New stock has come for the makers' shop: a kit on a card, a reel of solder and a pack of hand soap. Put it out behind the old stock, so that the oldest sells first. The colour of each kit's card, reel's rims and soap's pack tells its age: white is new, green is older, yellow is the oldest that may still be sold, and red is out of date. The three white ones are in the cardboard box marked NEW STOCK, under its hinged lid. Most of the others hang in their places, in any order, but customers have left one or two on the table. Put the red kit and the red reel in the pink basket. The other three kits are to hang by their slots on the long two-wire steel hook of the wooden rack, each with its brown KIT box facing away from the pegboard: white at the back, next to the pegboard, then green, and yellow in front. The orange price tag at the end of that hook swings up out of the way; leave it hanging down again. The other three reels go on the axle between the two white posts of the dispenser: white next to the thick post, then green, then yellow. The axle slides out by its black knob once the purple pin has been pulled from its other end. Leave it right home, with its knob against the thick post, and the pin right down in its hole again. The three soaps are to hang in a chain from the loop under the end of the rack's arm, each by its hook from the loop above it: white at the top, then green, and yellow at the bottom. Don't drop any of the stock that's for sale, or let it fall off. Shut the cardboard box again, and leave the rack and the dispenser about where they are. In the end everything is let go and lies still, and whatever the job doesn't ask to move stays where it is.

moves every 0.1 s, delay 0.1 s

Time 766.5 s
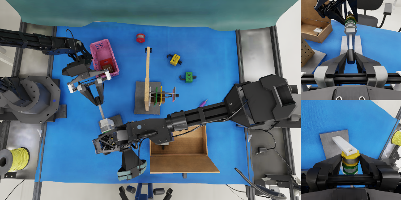C579 R462665240454587482417451473038 L450664275531535412406500467018

R500500502
R499499502
R500499502
R500500502
R500500502
R500499502
R500499502
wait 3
L499501499
L498501497
L499501496
L500501494
L502500492
L503500490
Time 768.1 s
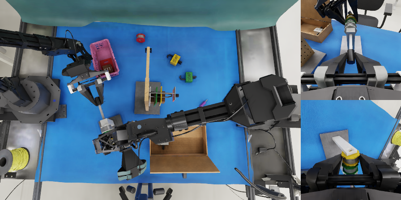C579 R462665240454587482417451473038 L450664274532535412406500466018

L502500490
L502499490
L503499488
L500500500500500500500
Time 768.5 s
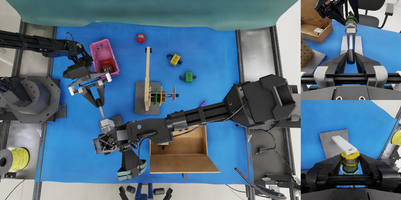C579 R462665240454587482417451473038 L452664273533535412406500465018

L500500500
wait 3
R501499501 L500499501500502500500
R502498501500501500490 L501499502500504500500
R502497501 L501499502500504500500
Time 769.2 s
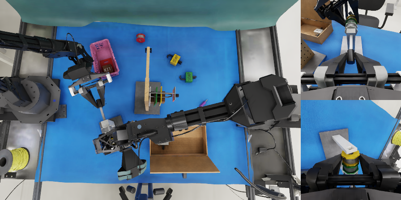C579 R462665240455587482417451473038 L452664273531535412406501467018

R501497500
R500497499
R498496499 L500499501
R499497498
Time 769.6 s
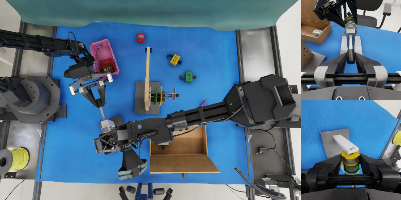C579 R463666240455588482417452473038 L452664273530535411405500468018

R499497498
R498496499 L500500500
R498496498 L499500500
R499496498
R499496498
R498496498
R499497498
R499496499
R498497499
R499497498
R498496498
R499496498
R498496498
R499497498
R498496498
R499496498
R499497498
R499496498
R499497498
R498497498
R499497498
R499497498
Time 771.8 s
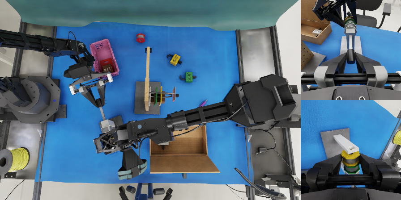C579 R463666240455588482417452473038 L451664273529535411405500469018

R499497498
R498497498
R498496498
R499497498
R499496499
R499497498
R499497498 L500499499
R498496498 L500498499
R498497499 L501498497
R498496498 L502499494
R499497498 L503499492
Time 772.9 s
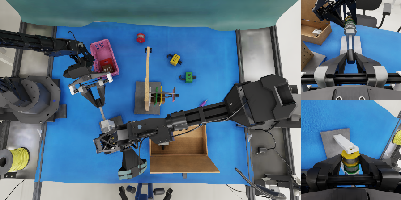C579 R463666240455588482417452473038 L451663273530535411405501469018

R499496499 L504500490
R499496499 L504500491
R498497499 L504500490
R498497500 L500500500
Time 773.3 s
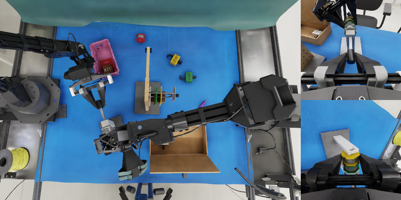C579 R463666239455588482417452473038 L452663271530536411405501468018

R498497502 L500500500
R498497503
R498497502
R498497502
